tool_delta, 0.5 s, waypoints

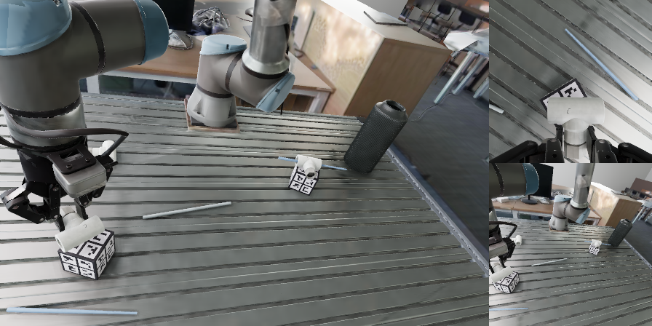R -174 420 291, 0 100 0, -69 0 -73, 28. Camera 519, 15 64 75, 97 -23 0

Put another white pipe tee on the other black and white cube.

R503499515500500496472
